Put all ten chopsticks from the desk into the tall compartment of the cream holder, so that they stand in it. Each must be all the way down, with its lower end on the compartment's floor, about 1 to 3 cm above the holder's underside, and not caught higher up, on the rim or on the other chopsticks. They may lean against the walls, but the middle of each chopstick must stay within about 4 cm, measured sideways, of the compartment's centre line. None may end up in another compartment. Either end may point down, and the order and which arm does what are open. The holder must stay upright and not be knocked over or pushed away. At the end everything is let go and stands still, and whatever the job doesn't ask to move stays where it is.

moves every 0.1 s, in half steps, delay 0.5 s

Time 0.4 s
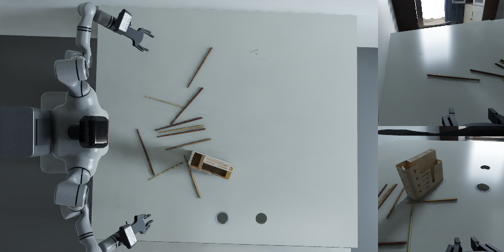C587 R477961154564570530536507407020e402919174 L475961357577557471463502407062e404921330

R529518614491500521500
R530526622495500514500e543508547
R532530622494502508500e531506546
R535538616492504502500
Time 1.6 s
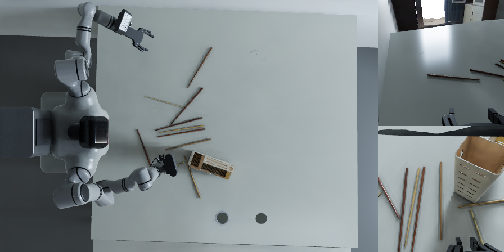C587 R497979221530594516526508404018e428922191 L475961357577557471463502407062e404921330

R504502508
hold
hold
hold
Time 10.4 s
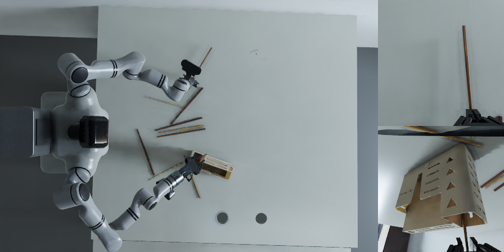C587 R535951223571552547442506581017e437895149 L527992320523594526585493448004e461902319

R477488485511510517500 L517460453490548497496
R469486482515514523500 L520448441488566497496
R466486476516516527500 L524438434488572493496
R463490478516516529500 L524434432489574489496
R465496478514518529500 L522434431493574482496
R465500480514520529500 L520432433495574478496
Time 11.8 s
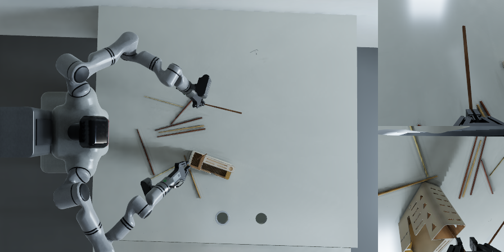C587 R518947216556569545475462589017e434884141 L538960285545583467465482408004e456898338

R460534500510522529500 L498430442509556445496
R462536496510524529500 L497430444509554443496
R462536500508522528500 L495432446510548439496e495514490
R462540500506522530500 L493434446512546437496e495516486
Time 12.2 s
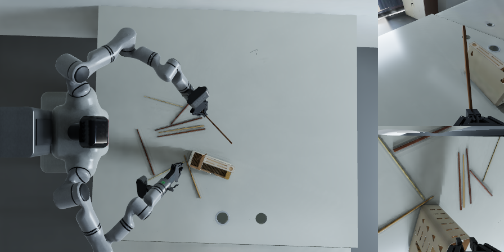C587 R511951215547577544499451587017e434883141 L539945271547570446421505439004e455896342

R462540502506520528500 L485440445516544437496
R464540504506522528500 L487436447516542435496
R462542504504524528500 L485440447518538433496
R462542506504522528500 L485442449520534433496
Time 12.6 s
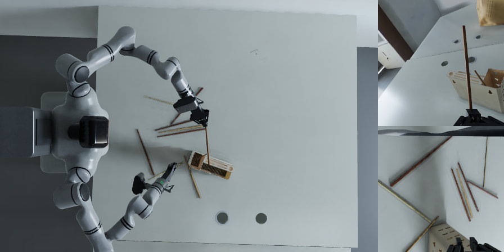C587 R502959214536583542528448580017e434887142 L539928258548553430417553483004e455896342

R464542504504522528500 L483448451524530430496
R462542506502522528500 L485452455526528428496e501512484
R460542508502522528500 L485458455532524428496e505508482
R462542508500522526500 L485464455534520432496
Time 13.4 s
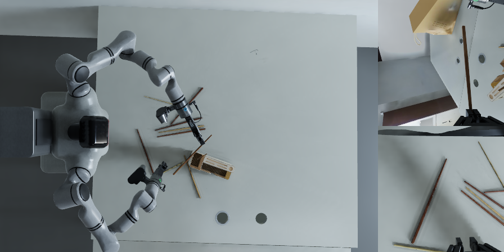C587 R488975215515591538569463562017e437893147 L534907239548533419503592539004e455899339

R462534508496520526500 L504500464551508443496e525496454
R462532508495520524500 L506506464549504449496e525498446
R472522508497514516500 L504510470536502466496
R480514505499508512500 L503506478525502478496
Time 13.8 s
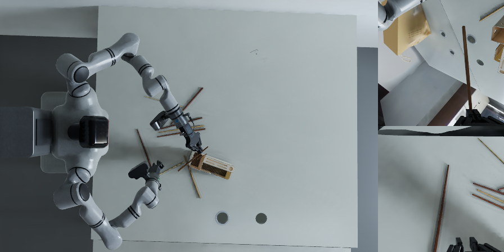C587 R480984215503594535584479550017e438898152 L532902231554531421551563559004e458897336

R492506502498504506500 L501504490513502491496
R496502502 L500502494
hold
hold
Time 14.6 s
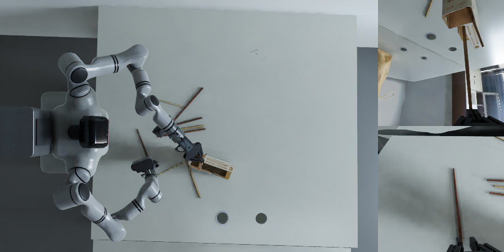C587 R471992216489594532594500534017e440903158 L533904222565536433571503571004e465894325

R498512500 L500512500
R498524498 L502526500
R498526500 L502552500
R498524500 L502568500498500500496
R500516502 L498578498
R500512502 L496576496
R502508502500498500494 L494576496
R500508500500498500494 L494576496
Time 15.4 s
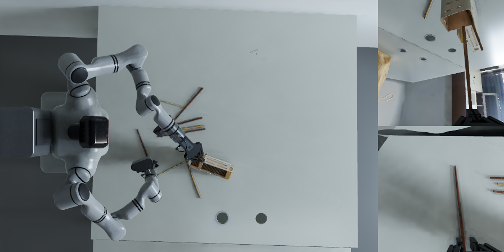C587 R471995216488594532594500534017e440904158 L534907223565536433571503571004e463896325

R502506502502500500493 L496574496e459540484
R500504502502500500495 L496572496e463536482
R500500502500500500490 L502566498494498508496
R500500502500500500493 L508558500495500510496
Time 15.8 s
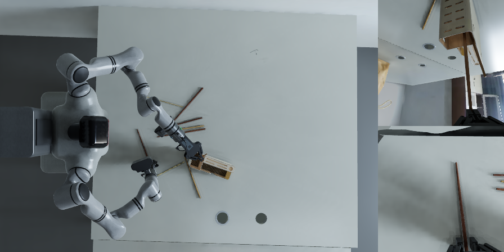C587 R471998216488594532594500534016e439905160 L534923223565536433571503571004e457904325

R502486500500500500495 L510536499495500510496
R504474498500500500495 L510520501496500508496
R506464494500500500495 L506510500498500504514
R504462492 L504506502500500502514
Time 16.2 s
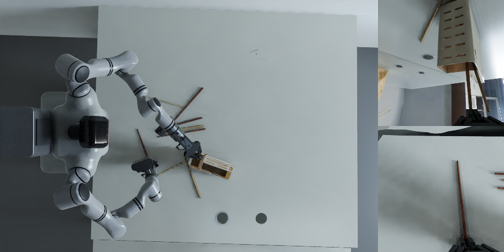C587 R471999216488594532594500535006e440905160 L534939223565536433570504571004e451910323

R504478494 L502500498498500500511
R502494496 L500500498
hold
hold
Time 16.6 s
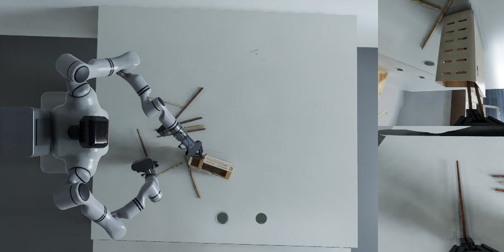C587 R471996216488594532594501535005e440904159 L536946223563539433570510571005e452909322

hold
hold
hold
hold
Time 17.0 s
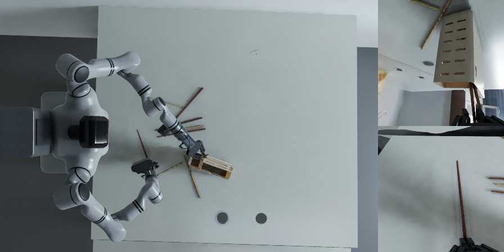C587 R471992215488594532594501535005e440902157 L537947224563539433570511571017e453909323

R512482499504490492495 L488498507508504500500
R524466499507478486495 L477496513514508499500
R544436493509466475495 L462494532528516494500
R558408492512454467495 L447496543540524492500
R563394488510454463495 L449504555546528491500
R561390486508456463495 L454512559549532489500
R559388486508456463495 L464518560549534489500
R559386486508460461495e501462478 L469526558549534489500
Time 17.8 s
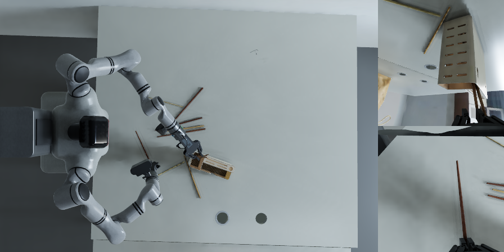C587 R475986215491594534588492546005e441900155 L532946224559543432574505568017e454906326

R559384488506462460495e499468482 L479534557547534489500
R556388491506462460495 L483542553545536489500
R560388492503460456495 L493548553546536491500
R562388492503462454495 L495552548546536493500
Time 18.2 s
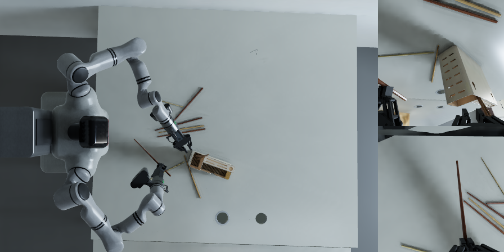C587 R487964214503591541561466571005e443889148 L519949233547561437587481546017e463891336

R564390498503462448495 L499554548544534495500
R564394500501462444495 L497562548544534497500e511510457
R566406506500464440495 L497564548544532499500e505532458
R569414512498464436495e503524510 L487574553544530503500
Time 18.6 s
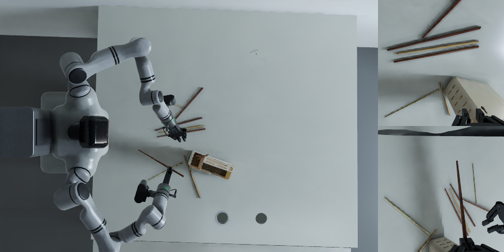C587 R500939212517586548523449583005e443882144 L513959245536579451593464511017e470874334

R567438520498466432495e497550516 L489570553546528503500
R566460528498468430495 L489564551546528503500
R556488531498474434495 L487556547542526505500e490552442
R552506533498480438495 L483552547541522508500e483562447
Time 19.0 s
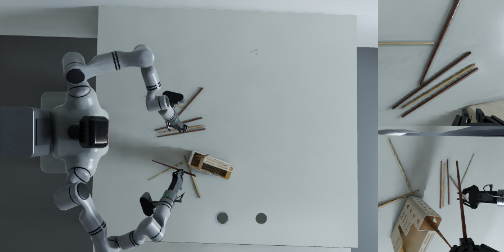C587 R514916212535575557475449582005e443878143 L514971256530591471589462473017e474869324

R534518528499488458495 L479542543532514506500
R521518521500494474495 L481526521520508505500
R511512509501498488495 L494510508508506502500
R504506502 L496502502e496510500
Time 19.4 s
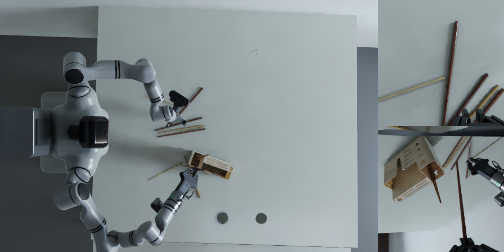C587 R528904217552554566433478571005e442886146 L513985269525597498580478444017e475875312

hold
L500500506
hold
hold
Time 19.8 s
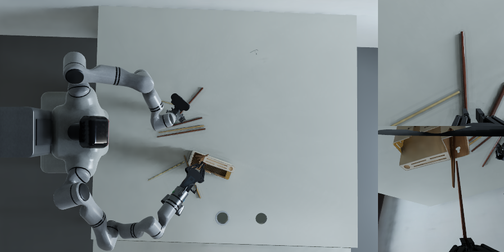C587 R534906222559538571423500564005e439898152 L511992276522596514575492434017e472883304

hold
hold
R500514498 L502510500
R498528498 L504520502
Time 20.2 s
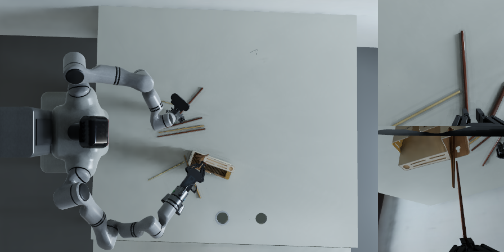C587 R534906222560538571423500564005e438899153 L511992276522596514575493434017e472884304

R496552498 L500526500
R494568496 L500526498
R494576498 L500520498e488526493
R496576498 L498514498e488522497
R496576500 L496512504502500500494
R496576500 L498510502502500500494
R496574504 L498510500500500500493
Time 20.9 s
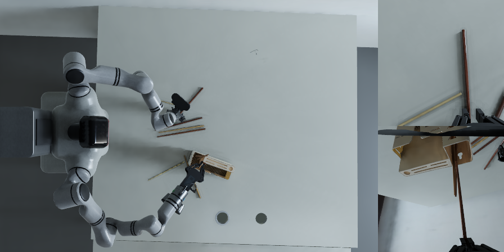C587 R534914221560538571423501564005e436903155 L511995277522596515575493434017e471886303

R498572504500500502495 L500508498
R505562510498500506495 L500504500500500500490
R511554513494500508495 L500502500500500500492
R511534513494500506495 L498488498
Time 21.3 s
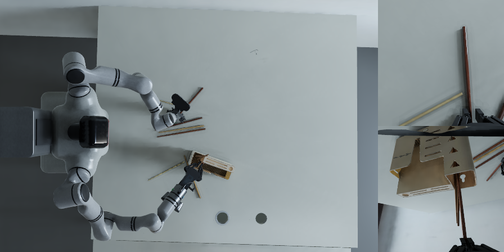C587 R533931220560538570424501564005e432909160 L511998277522596515574493434014e469890302

R509522509494500506495 L496474496
R506512506496500502514 L502462498
R504504504498498500513e509504511 L504460500
R502502502500498500510e507504510 L504476502
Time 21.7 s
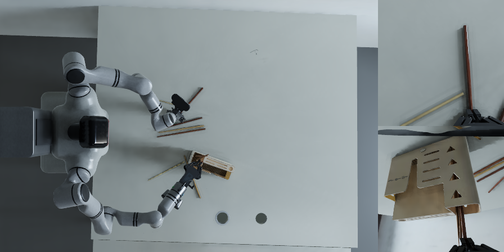C587 R534946221559541570424499565005e431912164 L511999277522596515574493434005e469890302

R500498506 L504492504
R500498504
hold
hold
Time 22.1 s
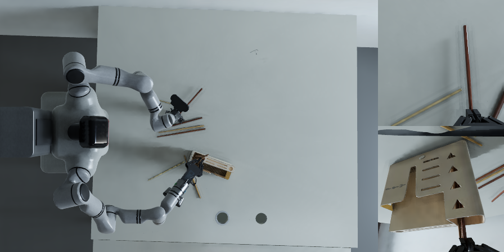C587 R535951222557545568424498565011e434912165 L510994275522596515574493433005e470887304

hold
hold
hold
hold
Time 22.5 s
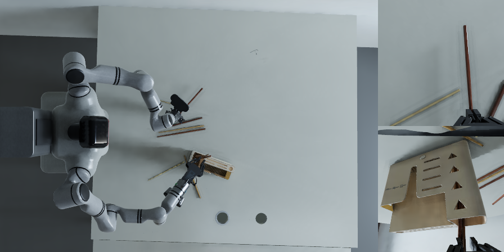C587 R535951223557545569424498565017e435912166 L510992276522596515574493433005e471885305

R492492493490494493500 L499484490494490502496
R481484487479486485500 L501468482486482503496
R468482472464474472500 L500442470474468508496
R456482465452466463500 L498424464467456512496
R451492459447462459500 L496414464463450514496
R447502459445458459500 L490412463463448518496
R446516461446458461500 L488410465463448520496
R446526463446456461500 L484410463463448520496e491494557
R444538465446456463500 L480410463463448520496e486502559
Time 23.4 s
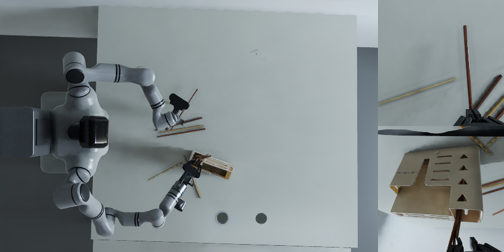C587 R530947220554549568416523550017e432910162 L509983269516599504586488450005e473882310

R444544467448456463500 L478414465463450520496
R444554467448454465500 L484410461459454517496
R446558467448454467500 L491406458457456513496
R444564469448452467500e450504501 L509408455452460505496
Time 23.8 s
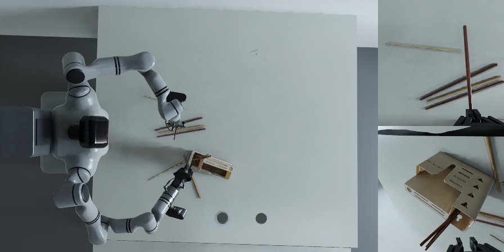C587 R519947214550559563422562504017e426907155 L506963259505598479599492490005e474876321

R442568471448452469500e446506505 L525408450450466497496
R440572476450452473500 L547414449453474487496
R442572473448452473500 L563420448456478477496e468562506
R440574472448452475500 L573428445458484472496e475570485
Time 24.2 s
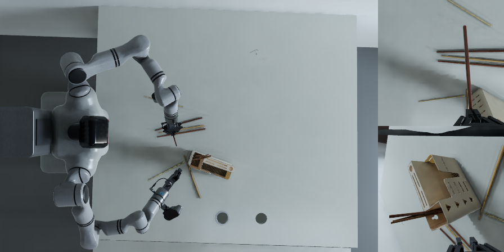C587 R507957208547569555450572452017e417905151 L502943250505588452596509526005e470877333

R440572474449450477500 L577438441462490470496
R442566475451452481500 L583444447468492470496
R447558479453456483500 L579450449472494472496
R463540484465468488500 L558464462481494481496
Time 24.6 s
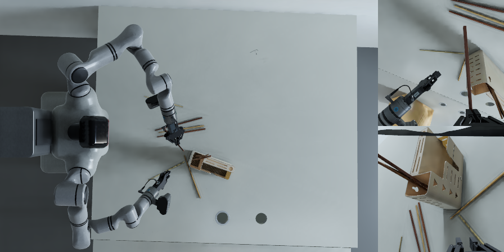C587 R495972203545578543492552415017e407906152 L509924239523565428589516543005e463883342

R475524489478480493500 L534474470487498487496
R492508494490492495500 L517488485494500492496
L504496494
hold
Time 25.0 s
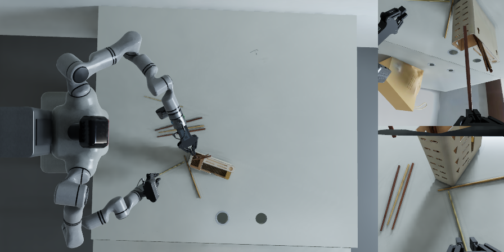C587 R482987198544585529533515407017e398905153 L526911228540538417589506546005e460894337

hold
hold
hold
hold
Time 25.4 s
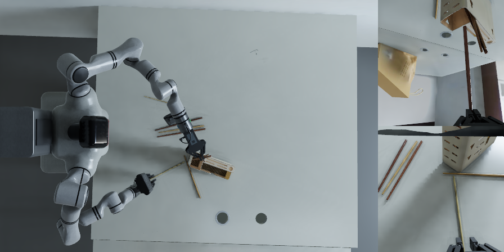C587 R477992196544587522545500410017e394906156 L533907224545529415588502547005e461897332

hold
R500512500 L500514502
R500524500500498502500 L500526502
R498528500 L500554504
R502524504 L500568504
R500520504 L496580502
R500512502 L494578498
R502508502500500500494 L492578496
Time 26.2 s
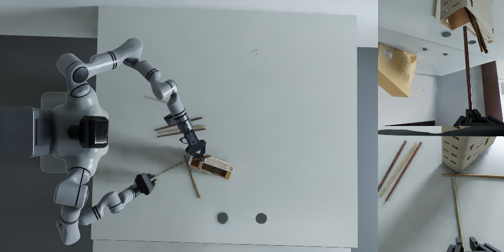C587 R478993196545587522545500410017e394906156 L533908224545528415588502547005e460898331

R500510502500500500494 L494576498
R500508502500500500492 L494576498
R500506500500500500495 L492576494
R498504500500500500490 L500566492499500510496
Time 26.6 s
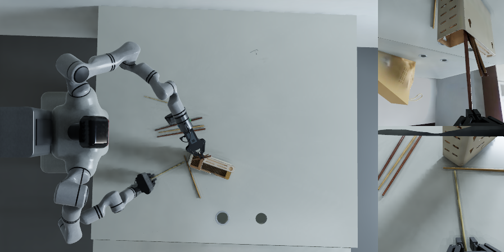C587 R477998196544587523545500411017e395907157 L534922225545528415588501547004e455904328

R498502500500500500493 L506558492499500514496
R496488498 L509534491501500510496
R494474498 L504522492501502510496
R494466492 L504510496498502506514
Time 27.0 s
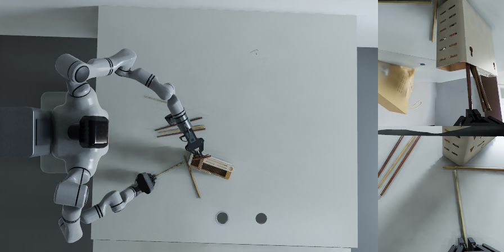C587 R478999196545587523545500411008e395908157 L534938225545528416588501547004e451910322

R492464493 L502506496500500502514
R494478494 L498502494500500502511e506494508
R496496494e503492490 Le507494510
R496502496e506494492 L506496508
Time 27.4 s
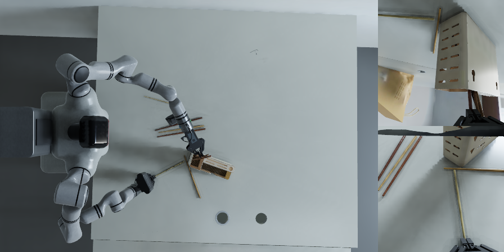C587 R478997197545586523545500411002e394907157 L535949225544532416587507548005e452911316

L504500506
hold
hold
hold
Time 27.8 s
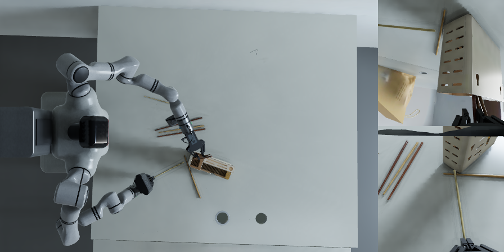C587 R477991196545586523545500411002e393905155 L535950223542533416587510548017e453910316

hold
hold
R505486486506512504499 L491498509506504496500
R510474471512524505499 L483498517511508491500
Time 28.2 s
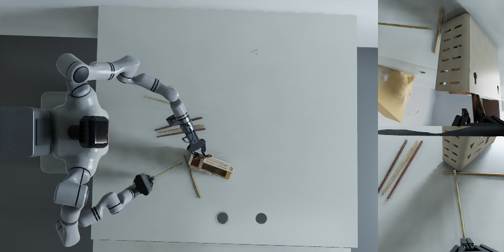C587 R476992196545587523545500410002e393904154 L536950224543533416587510548018e454909316

R519450449521546509499 L472500538523512485500
R520432437531562514499 L461502550531518480500
R526420438535568514499 L460506561536524474500
R527416446537570514499 L456512563540528473500
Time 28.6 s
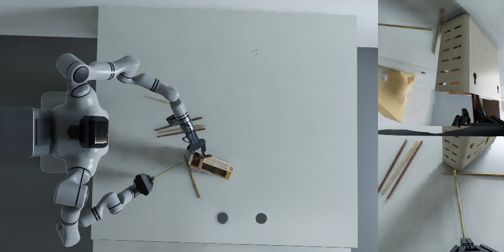C587 R477991195545587523543502410002e393904154 L535950224542533416588509547018e454909317

R531410458539568514499e516472473 L455516557542532473500
R534406468541566514499e528470468 L459520555542534471500
R539400480541564512499 L461524544540536471500
R541400489543562511499 L462530538540536473500
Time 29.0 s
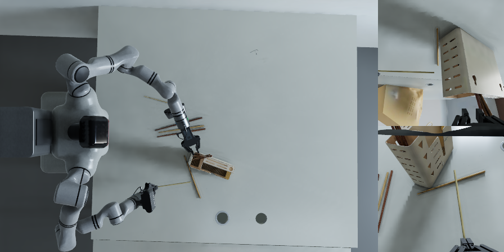C587 R482979184547585521506521402002e393900150 L527949230536543417593491536018e453906328

R546398503545560511499 L466534532538538474500
R549396511545560513499 L470538528538540474500
R552394525547556513499 L472544526539538476500
R554394535547554511499 L473546520539540476500
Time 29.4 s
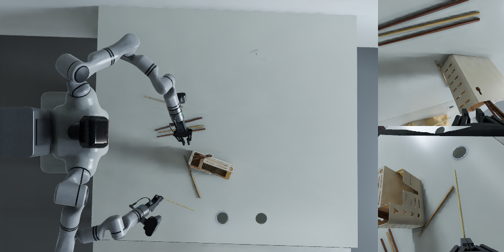C587 R490959175551584521453547425002e397895145 L517953240527561425594465506018e456899338

R555400551549552511499 L475550518539540478500
R558402561549548511499 L477552513539540480500
R561410574551544511499 L475556512541538481500
R563414584553540511499 L477558511541536481500e519506443
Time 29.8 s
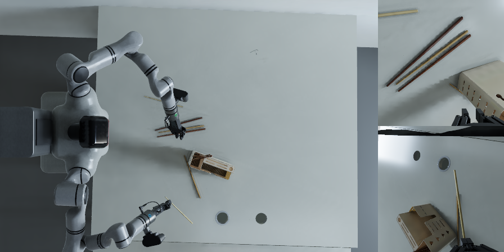C587 R500937176554580525423559477002e409891141 L509962247521576439582452468018e460892339

R564434600557534513499 L475556514543536483500e516512435
R565450610559530512499 L471558516545534485500
R559480613555522511499 L475550516541528487500
R553502611551514507499e538570566 L475544516539524488500
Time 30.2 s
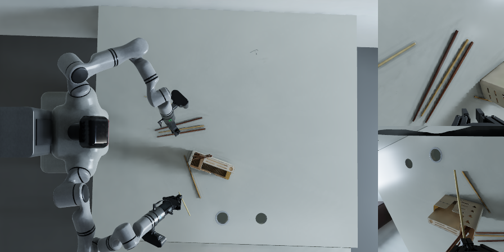C587 R512916187558575532419549533002e426885139 L504973252518589458560456433018e465889333

R535518582538506506499e518566557 L481530513529516490500
R519522555526502504499 L482518503518510495500
R509514521512502503499 L492510502508504498500
R500508506 L494504496
